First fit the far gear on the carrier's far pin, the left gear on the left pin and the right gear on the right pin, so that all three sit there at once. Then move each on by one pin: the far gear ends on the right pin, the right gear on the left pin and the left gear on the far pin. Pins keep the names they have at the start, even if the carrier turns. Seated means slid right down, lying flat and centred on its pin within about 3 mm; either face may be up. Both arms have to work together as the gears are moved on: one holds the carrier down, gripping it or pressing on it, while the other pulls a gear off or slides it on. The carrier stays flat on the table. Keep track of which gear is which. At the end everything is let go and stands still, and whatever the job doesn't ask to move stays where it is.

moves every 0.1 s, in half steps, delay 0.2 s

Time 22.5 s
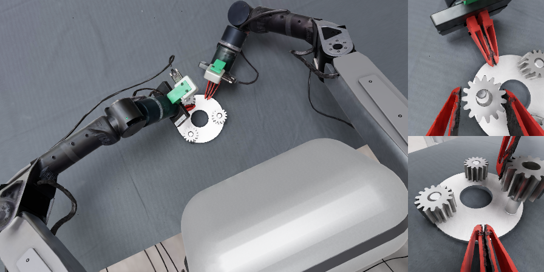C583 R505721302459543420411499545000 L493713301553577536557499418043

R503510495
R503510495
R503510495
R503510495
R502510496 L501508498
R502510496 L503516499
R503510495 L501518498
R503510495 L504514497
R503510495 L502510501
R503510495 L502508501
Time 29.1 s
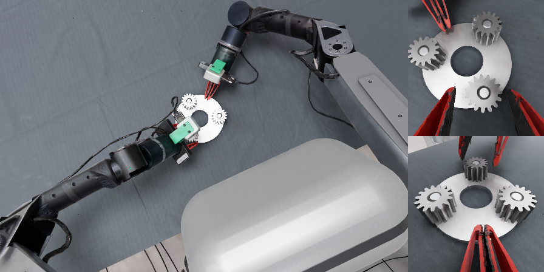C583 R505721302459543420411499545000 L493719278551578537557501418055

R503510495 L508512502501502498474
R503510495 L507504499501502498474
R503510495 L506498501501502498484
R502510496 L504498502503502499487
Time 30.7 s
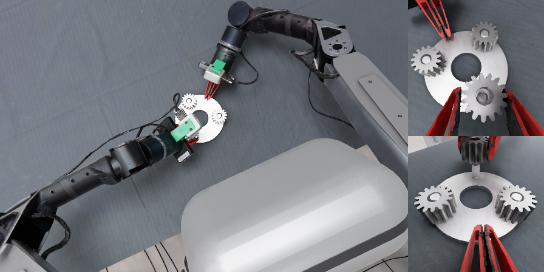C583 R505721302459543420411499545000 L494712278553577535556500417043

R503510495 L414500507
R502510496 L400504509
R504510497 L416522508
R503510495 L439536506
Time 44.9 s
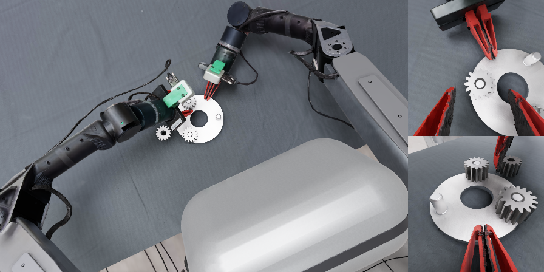C583 R505721302459543420411499545000 L491713299553577536556500417055

R505510498 L498498504
R505510498 L496496503
R505510498 L496496503
R505510498 L496496503
R505510498 L496496503
R504510497 L496498503
R505510498
R505510498
R504510497
R505510498
R505510498
R505510498 L505510504
R504510497 L508520506
R505510498 L510532507
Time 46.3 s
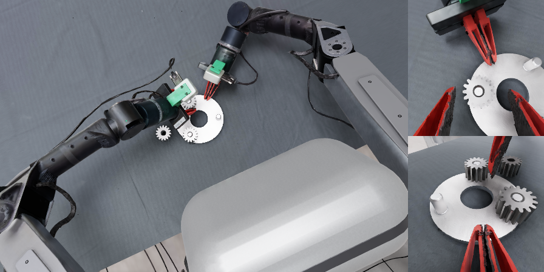C583 R505721302459543420411499545000 L492713300553577536556500417055

R504510497 L515538505498500499500
R505510498 L513538502
R505510498 L510532498
R505510498 L508518497500500500473
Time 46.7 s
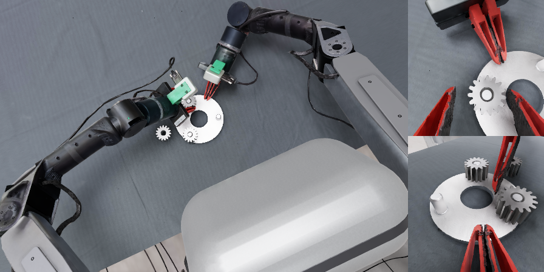C583 R505721302459543420411499545000 L492719302552577536557501418055

R504510497 L506508496500500500473
R505510498 L505502498500500500484
R505510498 L502502501500500500487
R505510498 L502502501500500500487
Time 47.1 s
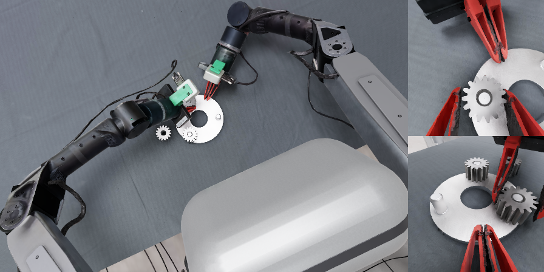C583 R505721302459543420411499545000 L493721301553577536556500417042

R505510498 L502502501500500500487
R505510498 L500492504
R505510498 L499482506
R505510498 L500470504
R505510498 L500460504
R505510498 L499452506
R505510498 L499450506
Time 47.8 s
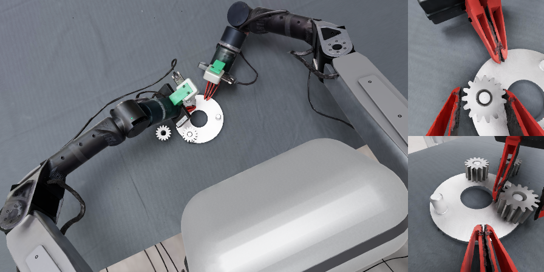C583 R505721302458543420411499545000 L493719301552578535557500418043

R505510498 L503450499503488499490
R505510498 L505448494503476499490
R505510498 L533466469504466502490
R505510498 L553484455504454502490
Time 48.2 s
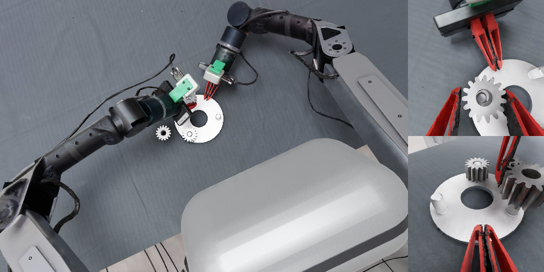C583 R505721302458543420411499545000 L494711301549577540564499424043

R505510498 L581496435503450499490
R505510498 L604500424500450496490
R505510498 L601502438501464494490
R505510498 L591504455499478493490
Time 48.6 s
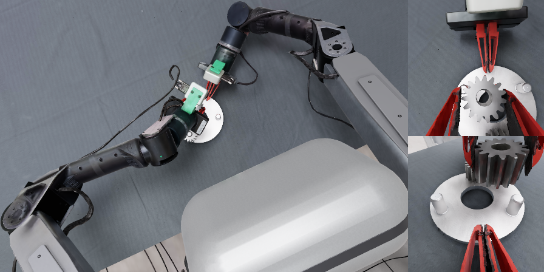C583 R505721302458543420411499545000 L501710293525578558590503457043

R505510498 L558510486500492496490
R505510498 L538514505
R505510498 L519508511
R505510498 L508500506
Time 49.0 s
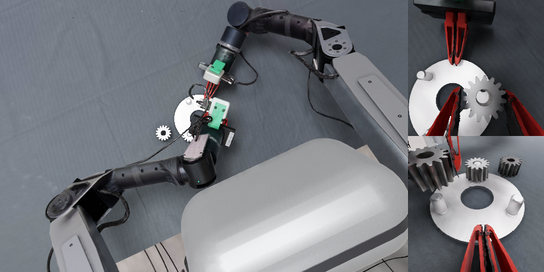C583 R505721302458543420411499545000 L512712289522577560594501465043

R505510498 L506494501
R505510498 L506494501
R505510498 L506494501
R505510498 L504494500
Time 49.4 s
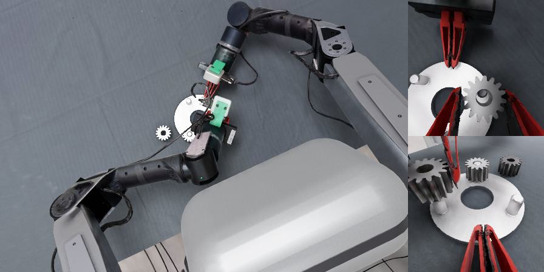C583 R505721302458543420411499545000 L512713290521578560594501466043

R505510498 L504494500
R505510498 L502496501
R505510498
R505510498
R505510498
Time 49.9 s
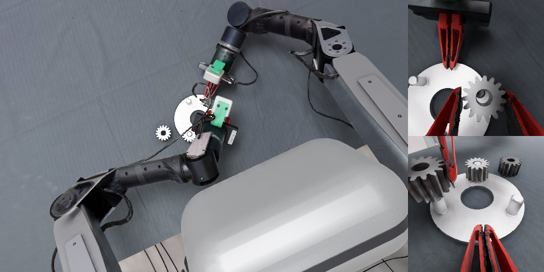C583 R505721302458543420411499545000 L513712290522577560594501465043

R505510498
R505510498
R505510498
R505510498 L496504498
R505510498 L495508497
R505510498 L494512499
R505510498 L494516499
R505510498 L493516501
R505510498 L494514499
R505510498 L496512500
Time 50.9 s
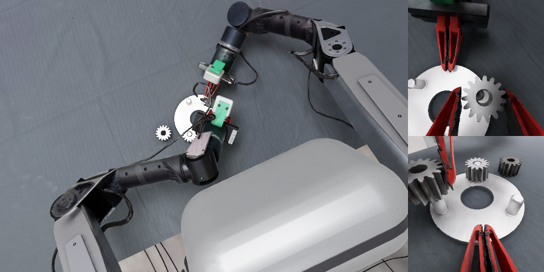C583 R505721302458543420411499545000 L513713290523577560593501464043

R505510498 L496510500
R505510498 L496512500
R505510498 L494512499
R505510498 L495516497
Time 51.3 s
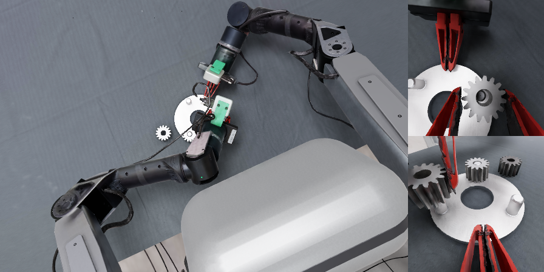C583 R505721302458543420411499545000 L513714291522577560593501464043

R505510498 L495520497
R505510498 L495528497
R505510498 L495532496
R505510498 L495540496
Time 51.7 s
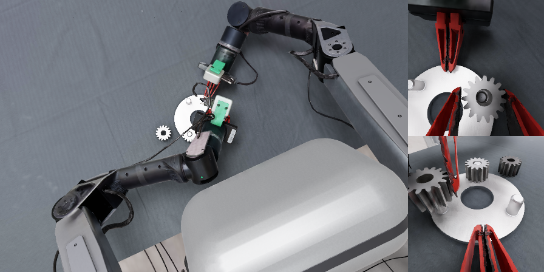C583 R505721302458543420411499545000 L513715291522576561593502464043

R505510498 L493548492494496499490
R505510498 L489546490491494500490
R507510499 L493528488493496501490
R507510499 L496514489
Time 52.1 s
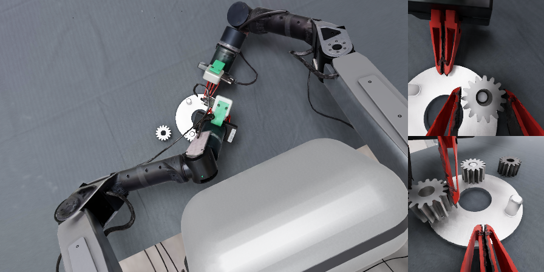C583 R504721302458542420411499545000 L513720292523575562593501464043

R507508499 L495512491
R506508501 L495512493
R504510500 L495512493
R506508501 L494508495
R507508499 L496508494
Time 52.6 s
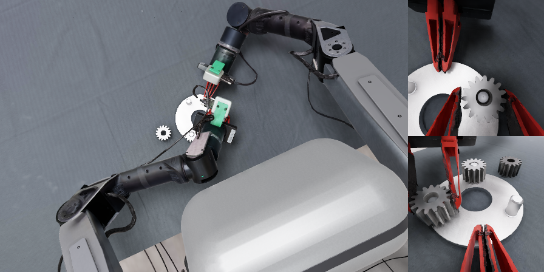C583 R504721302459542420411498545000 L513720292523575562593501464043

R506508501 L497506496
R506510501 L497504496
R506508501
R508508502
R507508504
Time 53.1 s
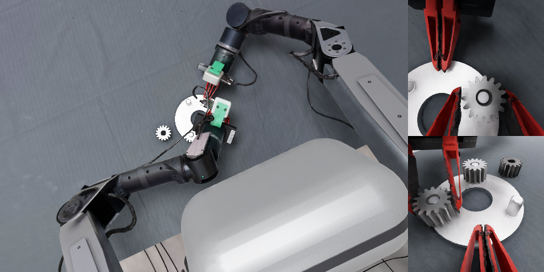C583 R504721301459542419411498545000 L513721291522576561594501465043

R505508503
R505508503
R507508504 L500500500500500500514
R507508504 L500498500500500500514
R507508504 L500496500500500500511
R507508504 L499496502
R507508504 L499476502
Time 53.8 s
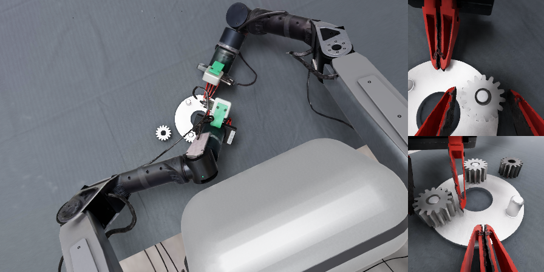C583 R504721301459542419411498545000 L513721291523576560593500465055

R507508504 L499454502
R507508504 L493438505503510499513
R507508504 L488434507504518500513
R507508504 L447454499505524503508
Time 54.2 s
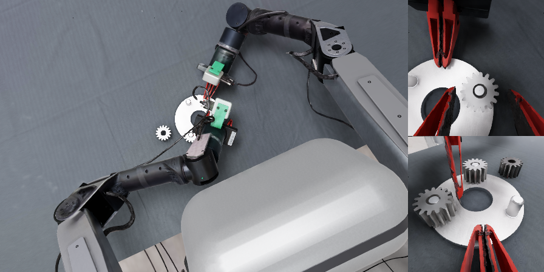C583 R504721301459542419411498545000 L514715289524578558593499463060

R507508504 L417476488504528502500
R507508504 L372496475501532503500
R507508504 L344500469502536505500
R507508504 L330500466502536505500
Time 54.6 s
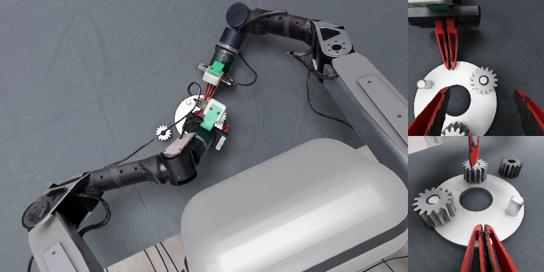C583 R504721301459542419411498545000 L505709285539576551580498441067

R507508504 L329498468500532504500
R507508504 L352500479500522504500
R507508504 L380498486501516503500
R507508504 L434502499502508501500
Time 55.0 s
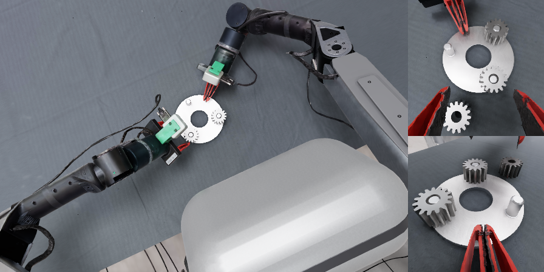C583 R504721301459542419411498545000 L480709276552577538560499420067

R507508504 L472508513
R507508504 L503514517
R507508504 L522516519
R507508504 L522512515
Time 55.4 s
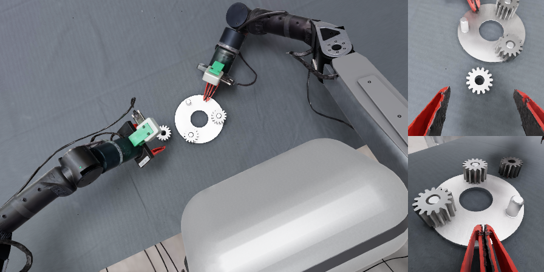C583 R504721301459542419411498545000 L471710276552577536557500418067

R507508504 L515506510
R507508504 L507502508
R507508504 L504500506
R507508504 L504500506
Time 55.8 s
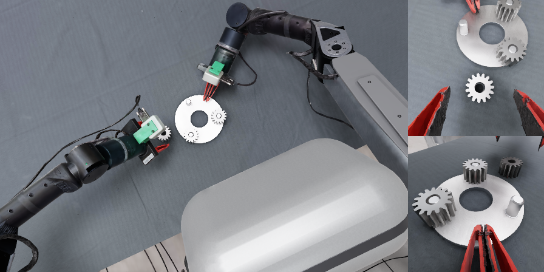C583 R504721301459542419411498545000 L473712277553577536557499418067

R507508504 L503500504
R507508504
R507508504
R507508504
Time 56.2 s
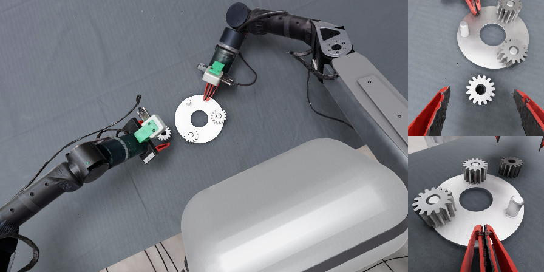C583 R504721301459542419411498545000 L474712278553577536557500418067

R507508504
R507508504
R507508504
R507508504
R507508504 L505514503
R507508504 L511528505
R507508504 L516544503
R507508504 L519550502
R507508504 L513546500
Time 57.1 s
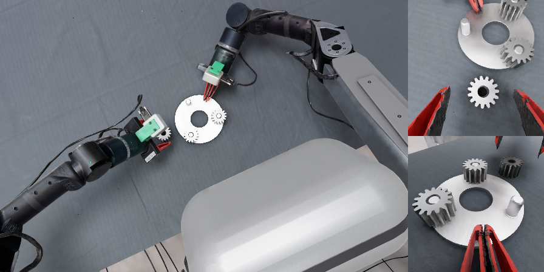C583 R504721301459542419411498545000 L475716279552577537557501418067

R507508504 L509538500
R507508504 L504522500500502500461
R507508504 L503508499500502500461
R507508504 L503500499500502500474
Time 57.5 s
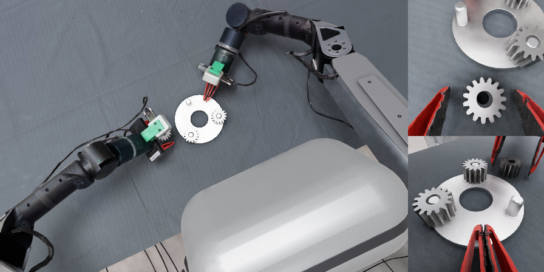C583 R504721301459542419411498545000 L476723280553577537557500418055

R507508504 L501500498500500500487
R507508504 L500500500500500500487
R507508504 L503500499500502500487
R507508504 L498484499
R507508504 L496470500
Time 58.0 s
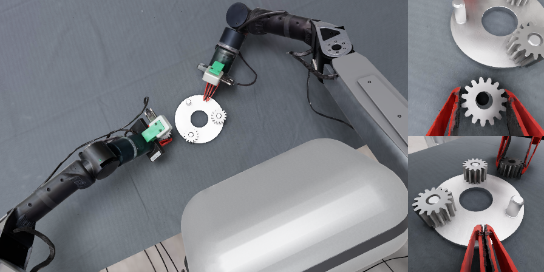C583 R504721301459542419411498545000 L476723280553577537557500417043

R507508504 L497452505
R507508504 L502436514
R507508504 L515432534
R507508504 L526432551
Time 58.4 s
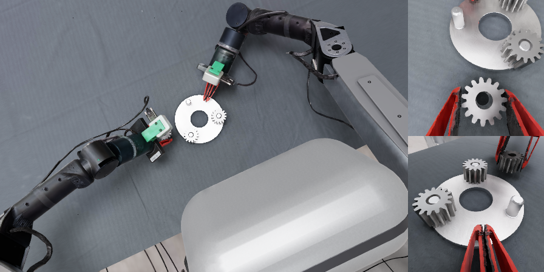C583 R504721301459542419411498545000 L477718279553577535556499417043

R507508504 L550452576
R507508504 L570470594
R507508504 L572486584
R507508504 L571490568
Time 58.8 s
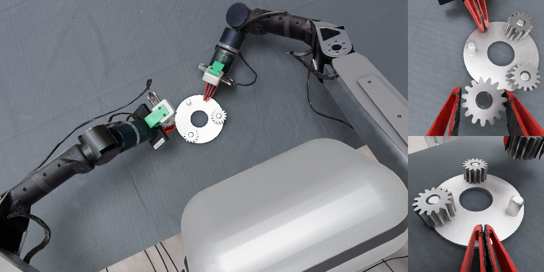C583 R504721301459542419411498545000 L482711291551578536558500418043

R507508504 L553502541
R507508504 L541510526
R507508504 L521506512
R507508504 L513500504
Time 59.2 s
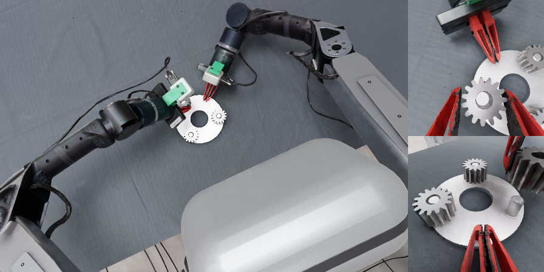C583 R504721301459542419411498545000 L491712300552577536557500418043

R507508504 L505494503
R507508504 L504494502
R507508504 L503494504
R507508504 L504494502
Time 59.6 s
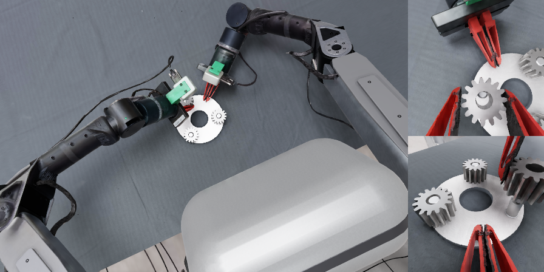C583 R504721301459542419411498545000 L492713300552577536557500418043

R507508504 L503494504
R507508504 L503494504
R507508504 L501496503
R507508504
R507508504
R507508504
R507508504
R507508504 L502504496
R507508504 L505508494
R507508504 L504514495
R507508504 L504518495
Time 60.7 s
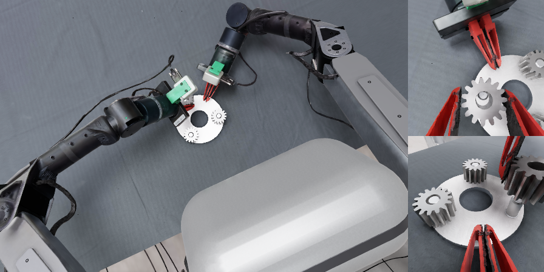C583 R504721301459542419411498545000 L492713301553577536556501417043

R507508504 L503516499
R507508504 L502512501
R507508504 L500510500
R507508504 L500510500
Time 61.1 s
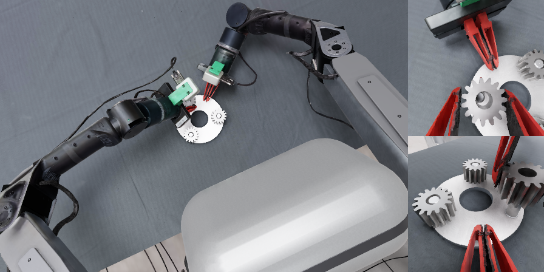C583 R504721301459542419411498545000 L493714300553577536556500417043

R507508504 L500510500
R507508504 L500510500
R507508504 L498514499
R507508504 L499520497
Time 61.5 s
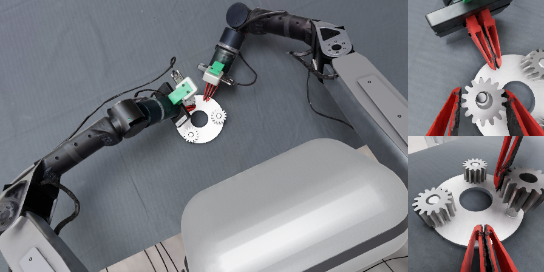C583 R504721301459542419411498545000 L493715301553577536556500417043

R507508504 L499526497
R507508504 L500532496
R507508504 L502532496
R507508504 L502532496
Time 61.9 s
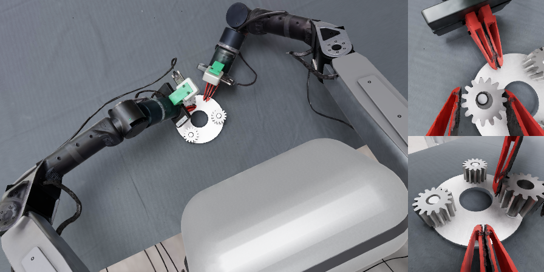C583 R504721301459542419411498545000 L493718301553577536556500417043

R507508504 L499522497
R507508504 L499512497
R507508504 L499506497
R507508504 L499506497
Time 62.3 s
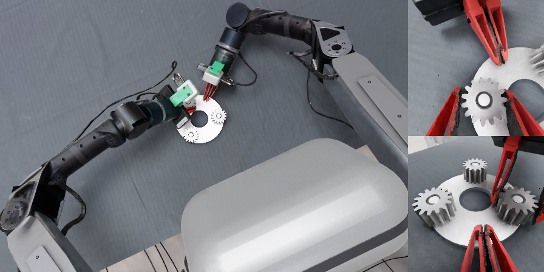C583 R504721301459542419411498545000 L493721301553577536556500417043

R507508504 L499506497
R507508504 L498506499
R507508504 L499504497
R507508504
R507508504
R507508504
R507508504
R507508504
R507508504
R507508504 L500500500500500500514
R507508504 L500500500500500500514
R507508504 L500498500500500500511
R507508504
